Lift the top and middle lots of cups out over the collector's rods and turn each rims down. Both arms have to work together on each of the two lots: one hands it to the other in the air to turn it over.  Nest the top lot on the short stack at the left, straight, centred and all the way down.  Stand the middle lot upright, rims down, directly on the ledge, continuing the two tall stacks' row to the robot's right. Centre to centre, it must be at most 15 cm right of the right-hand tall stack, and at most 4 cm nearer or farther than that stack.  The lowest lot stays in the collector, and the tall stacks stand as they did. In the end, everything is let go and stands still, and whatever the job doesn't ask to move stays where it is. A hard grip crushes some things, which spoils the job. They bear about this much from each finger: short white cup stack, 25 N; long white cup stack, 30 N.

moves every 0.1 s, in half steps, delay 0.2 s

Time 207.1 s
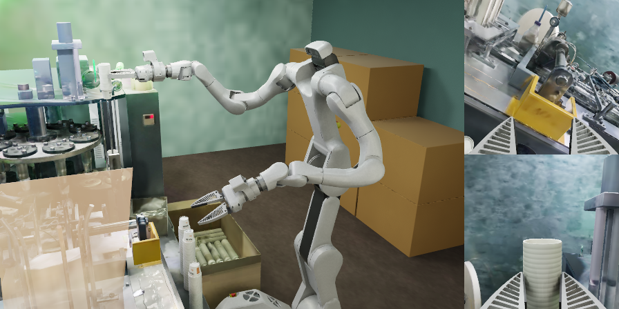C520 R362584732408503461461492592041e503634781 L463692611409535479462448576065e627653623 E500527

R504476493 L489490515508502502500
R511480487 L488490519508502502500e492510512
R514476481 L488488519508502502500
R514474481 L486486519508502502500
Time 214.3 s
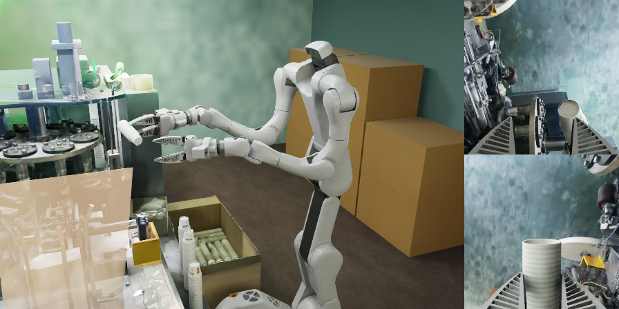C520 R393633684421501439488598518041e540658740 L420647663400502500497400509067e588666654 E500527

R505520491495498494500 L493492508504500501505e491498482
R506518487495498494500 L492496504504500501505
R507516485495498496500 L492496504506502502500
R507516485495498496500 L494494506
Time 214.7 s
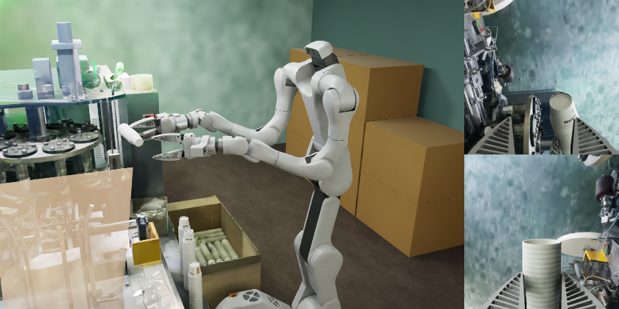C520 R394635682421500439491599512041e542659742 L418645665400501500499400507070e586665654 E500527

R505514485495498496500e503506511 L494496506
R505512485495498496500e502506513 L493496508504500501500
R503514490495498496500 L494494506
R506512489495498496500 L494494505504500501500e492498487
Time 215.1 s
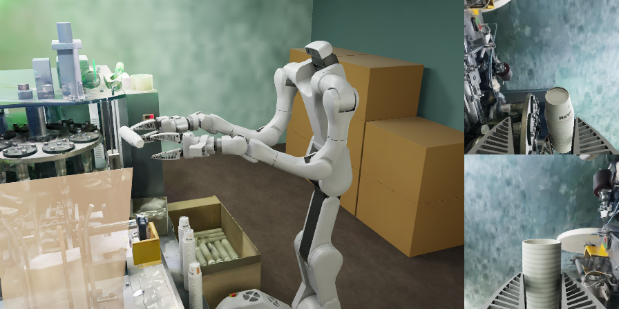C520 R395637680421499438493599508041e543659742 L417645666400500500500400504071e585665653 E500527

R506512489 L494494506e492498485
R506512489495498496500 L495498503502500501500
R504512487495498496500 L494498505
R504512489495498496500e503504509 L496496507504500501500
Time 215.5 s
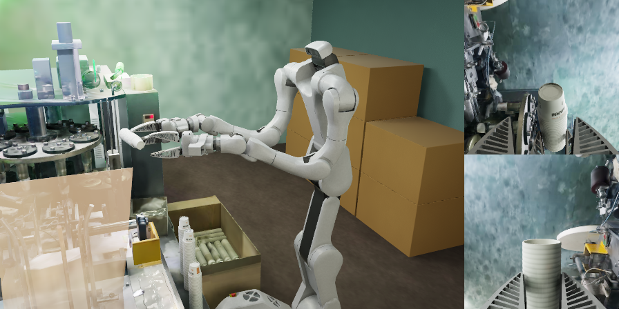C520 R395639679422499438495600505041e544660743 L416643667400499500501400502071e584665653 E500527

R503512490495498496500e502506513 L496494507
R505514491 L496494507504502501500e492498491
R505510491499500497500 L496496505e493498487
R504506489
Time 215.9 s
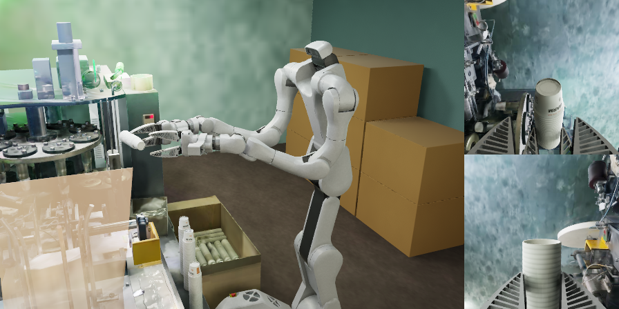C520 R396640678422498437497600501041e544660744 L415643668400499500501400501071e583665653 E500527

R503502490
R503502490
R502502492
R502502492
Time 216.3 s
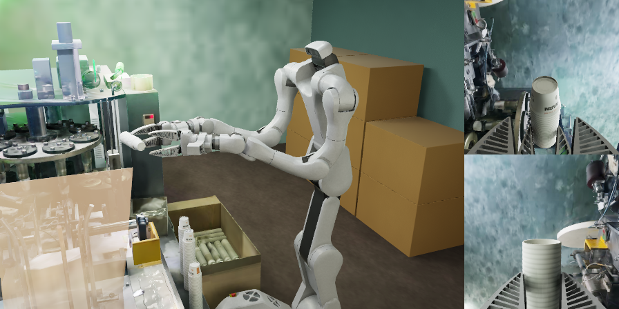C520 R396641678422498438497600500041e545660743 L415642668400498500502400500071e582665652 E500527

R502502492
R502502492
R502502492
R502502492
R501502496
hold
